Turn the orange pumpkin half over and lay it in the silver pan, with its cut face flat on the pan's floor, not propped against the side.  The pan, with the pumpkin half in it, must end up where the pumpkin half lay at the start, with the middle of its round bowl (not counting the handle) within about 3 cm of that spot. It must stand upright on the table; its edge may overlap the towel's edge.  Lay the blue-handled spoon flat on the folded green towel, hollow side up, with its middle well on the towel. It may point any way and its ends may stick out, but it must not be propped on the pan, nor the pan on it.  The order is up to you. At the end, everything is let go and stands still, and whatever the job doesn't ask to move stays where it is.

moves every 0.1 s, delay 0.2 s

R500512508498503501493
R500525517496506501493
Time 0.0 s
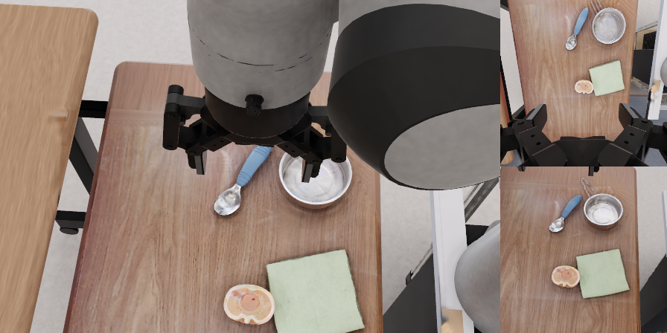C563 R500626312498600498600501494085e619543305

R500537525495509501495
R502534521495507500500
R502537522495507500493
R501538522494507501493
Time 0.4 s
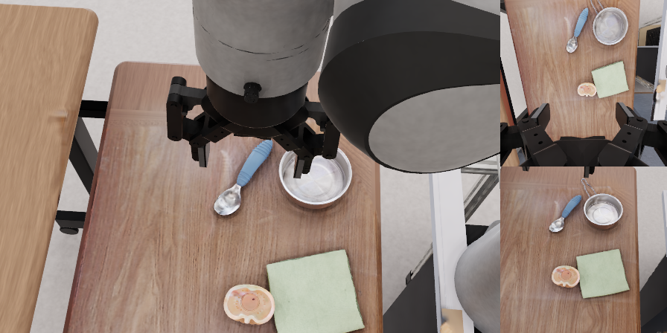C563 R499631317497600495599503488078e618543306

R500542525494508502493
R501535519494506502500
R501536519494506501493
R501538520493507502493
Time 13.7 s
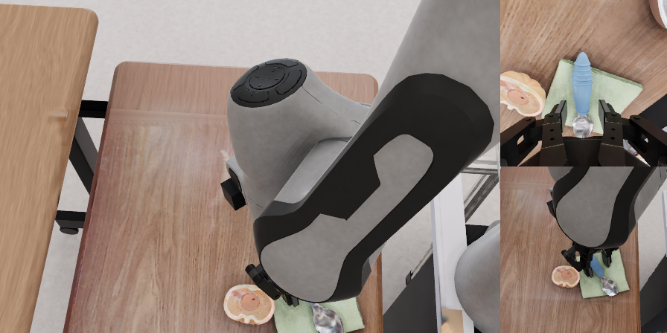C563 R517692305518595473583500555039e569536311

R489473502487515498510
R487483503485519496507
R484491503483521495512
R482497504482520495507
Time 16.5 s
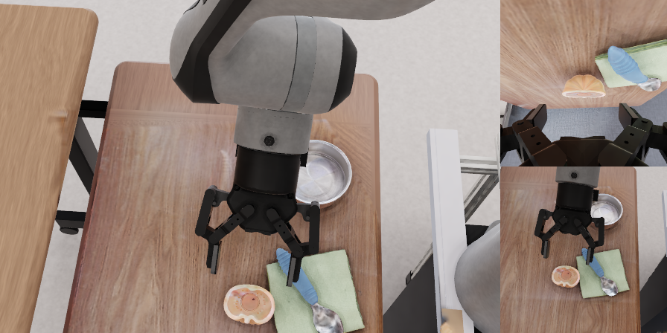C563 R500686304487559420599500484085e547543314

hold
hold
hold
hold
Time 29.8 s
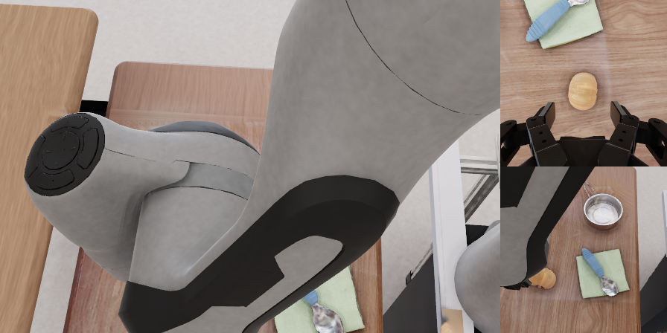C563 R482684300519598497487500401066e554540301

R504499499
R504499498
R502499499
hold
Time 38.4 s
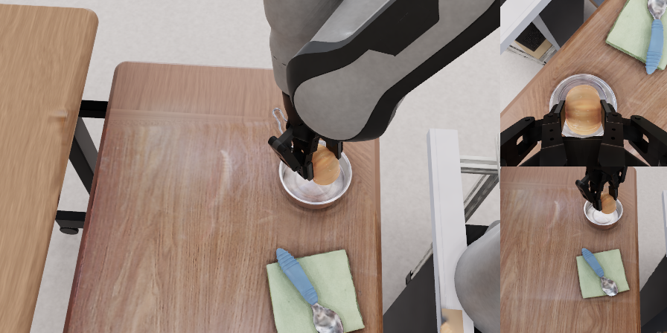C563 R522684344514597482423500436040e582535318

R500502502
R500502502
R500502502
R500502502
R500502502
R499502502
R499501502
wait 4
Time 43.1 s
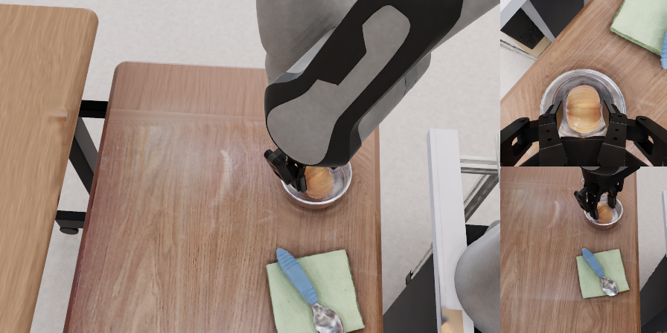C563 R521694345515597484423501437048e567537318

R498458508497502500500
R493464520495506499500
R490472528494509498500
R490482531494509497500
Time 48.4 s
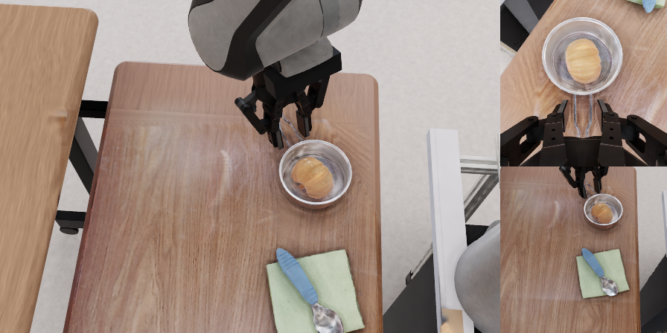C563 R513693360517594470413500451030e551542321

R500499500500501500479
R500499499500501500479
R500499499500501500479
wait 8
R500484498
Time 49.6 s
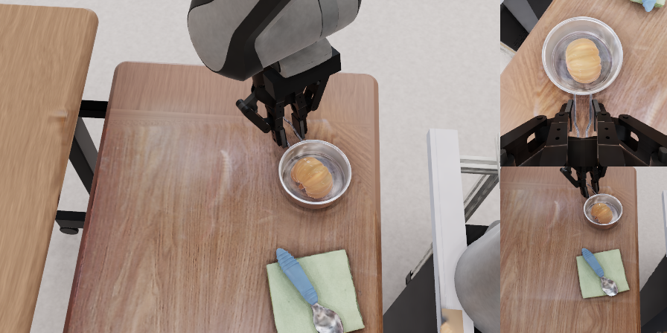C563 R513694360517594470413500451021e550542321

R499469497500499500490
R492462486500494500490
R485460473499490500490
R479469461499487500490
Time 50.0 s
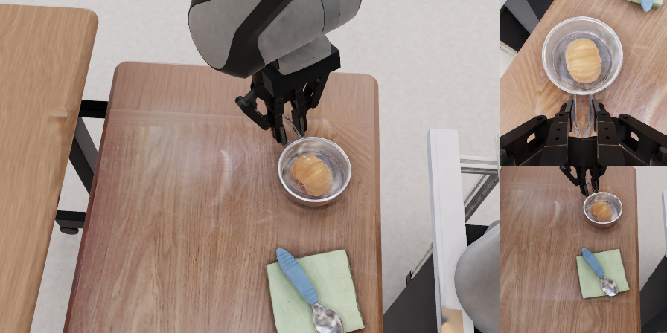C563 R513691360517594471413501451021e553542321

R477480454499485500490
R478490452500483499490
R488496465500487498490
R489498467500487498490
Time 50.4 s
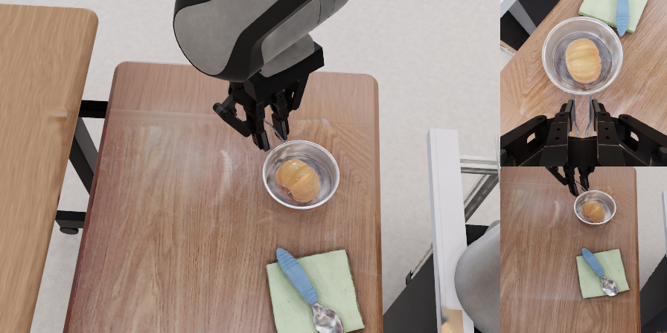C563 R506683353518594472417499444021e560539319

R488498467500486498490
R484498463500484498490
R487498471500487498490
R484498470501486498490
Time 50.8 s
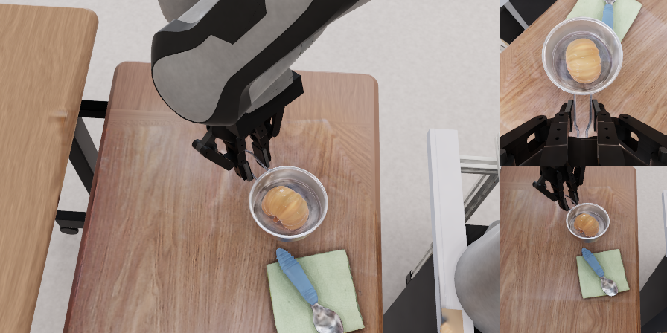C563 R500683340522594474426499433021e559538316

R482498470501486498490
R478499465501484497490
R483500473501487497490
R481501472501486497490
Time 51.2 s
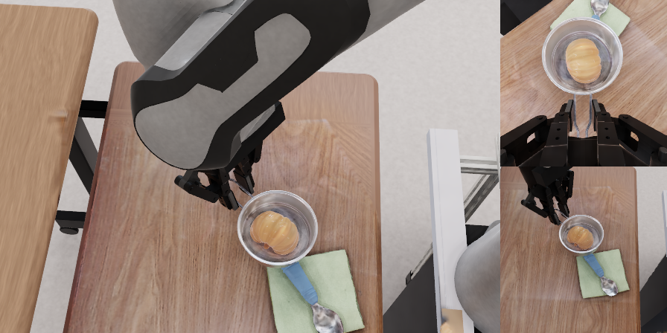C563 R495682330524594477435498424021e558539313

R480502471501485497490
R477502467501484497490
R482502474501486497490
R481506473501486497490
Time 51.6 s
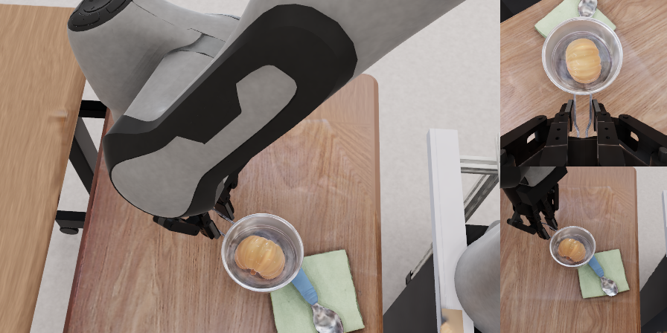C563 R490682322526595480443498418021e556539310

R481509474500486496490
R481510474500486496490
R485509481500488497490
R490515488500491497490
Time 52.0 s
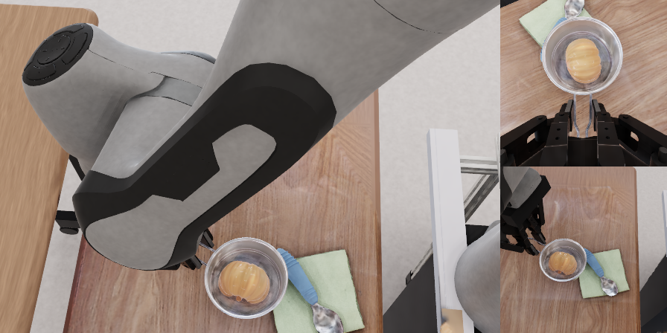C563 R483682311528595485454499411021e551541307

R494518494500493497490
R496520497499494498490
R495519497499494499490
R494518497499495499490
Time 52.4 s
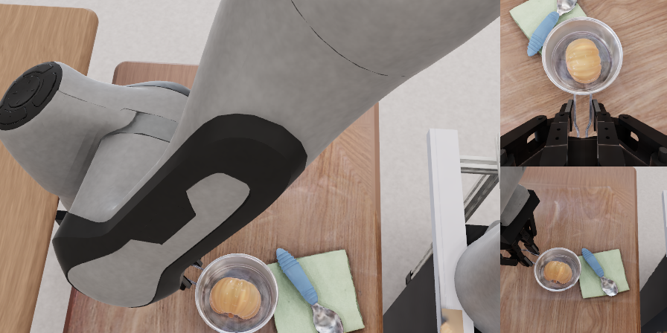C563 R481685307531594487459501409021e546543304

R494516497499495500490
R494514496499496500490
R494514497499496500490
R495514497499496500490
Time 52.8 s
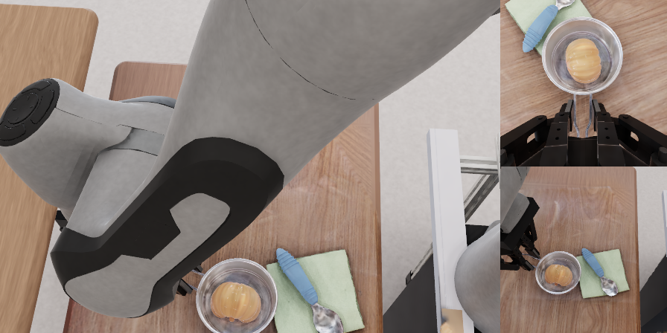C563 R480689306532594488461501408021e543545303

R495511497499496500490
R495509498499496500490
R495506498499496500490
R496505499499496501490
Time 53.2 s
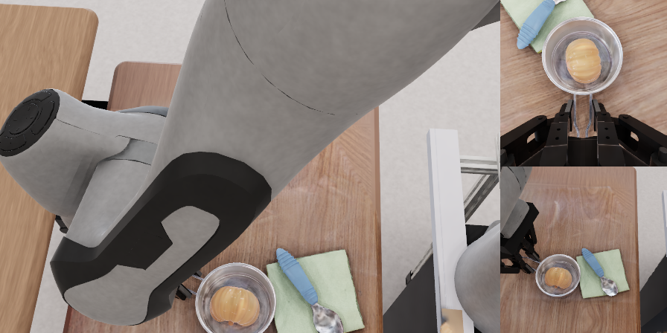C563 R480692306532594488462501408021e541546302

R496504499499497501490
R497504499499497501490
R498504499
R498503499
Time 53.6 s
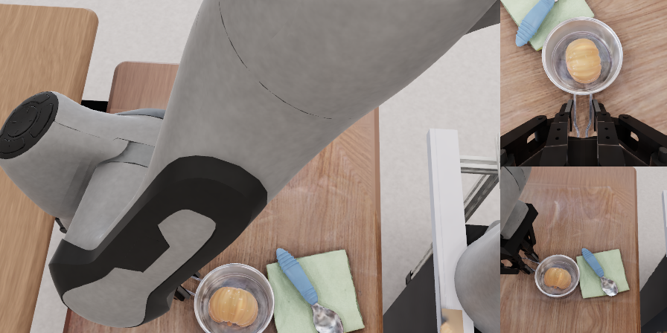C563 R479693305532594488463501407021e540547302

R499502499
hold
hold
hold
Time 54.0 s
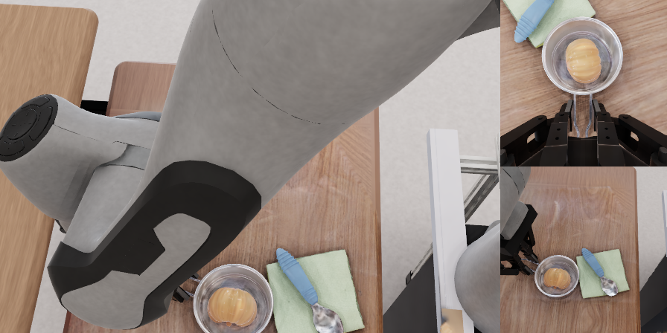C563 R479693305532594488464500407021e539547302

hold
R500499501500500500529
R500499501500500500529
R500499501500500500529
R500499501500500499520
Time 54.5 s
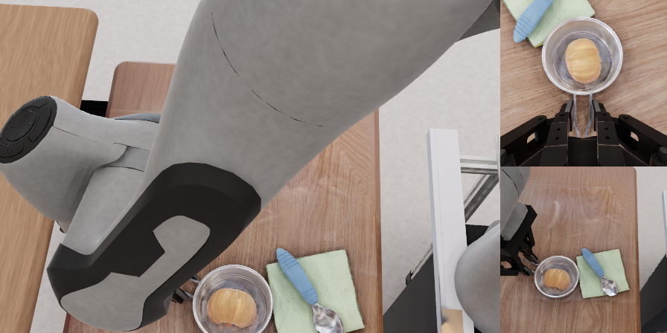C563 R479694305532594488465500406026e539547302

R501500501500500499511
hold
hold
hold
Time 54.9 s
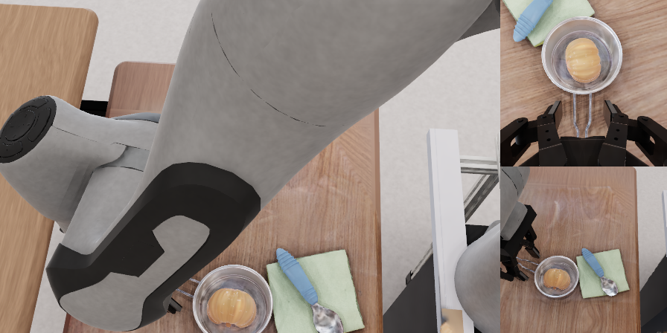C563 R479693305532594488465500406050e539547302

hold
hold
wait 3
R500478500
R500457500
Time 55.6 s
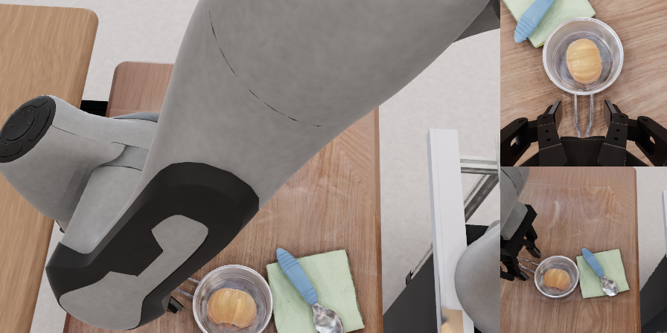C563 R479694305533594488464500407050e539547302

R499437500501500501535
R501423500501500502535
R503438500502501502531
R506459500502502502522
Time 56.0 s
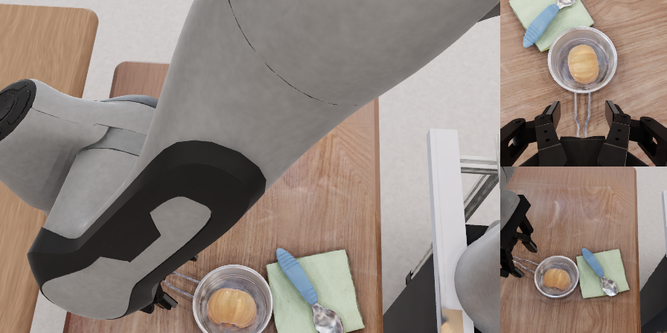C563 R478688305534593487466500406054e541546302

R508481501502502501513
R509495502503501500500
R510501502503501499500
R509501502503501500500
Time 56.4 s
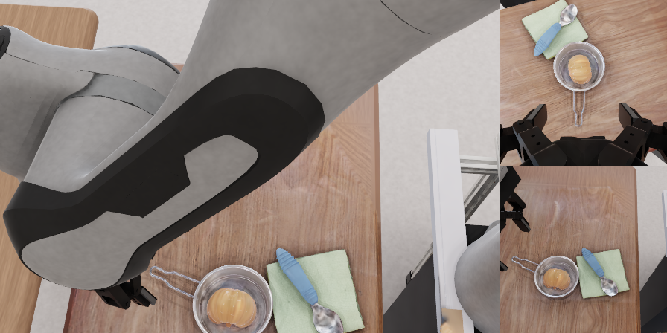C563 R477672305532594486465498406085e552541305

R507500501
R503498501
R501497500
R499497500
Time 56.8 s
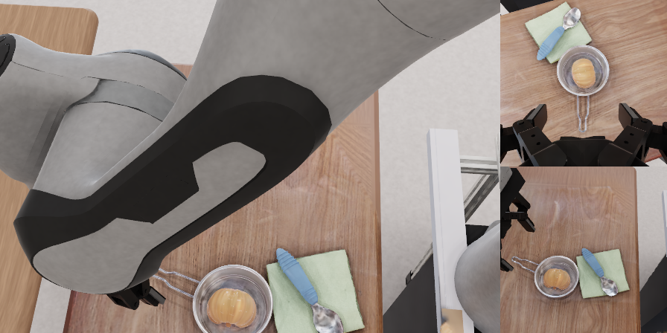C563 R479673305534593488465500406085e552540305

R499498500
hold
hold
hold
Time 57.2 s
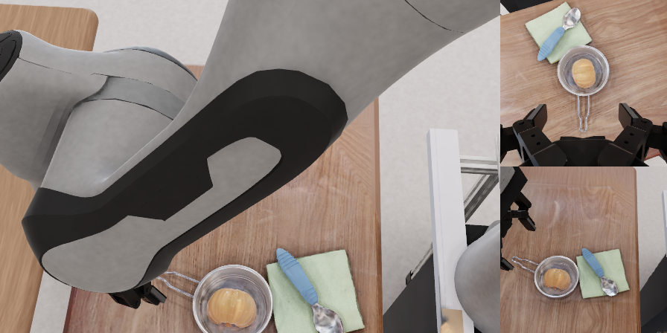C563 R479672305532594488465500406085e554540306

hold
hold
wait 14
R498499500
R498499500
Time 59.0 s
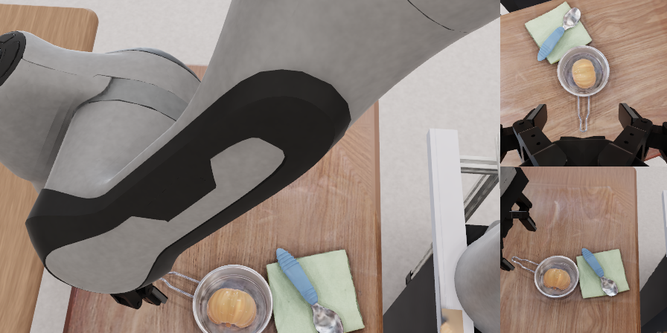C563 R479672305532594488465500406085e554540306

R498499500
hold
hold
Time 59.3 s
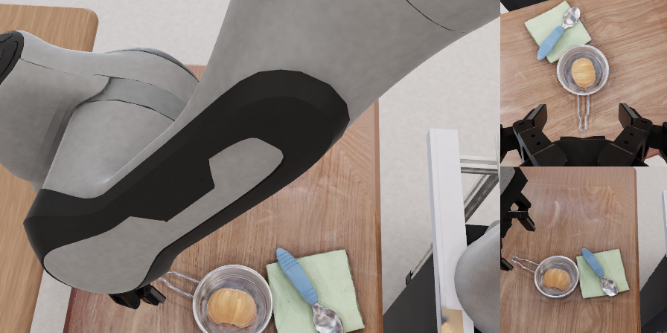C563 R479672305532594488465500406085e554540306

done
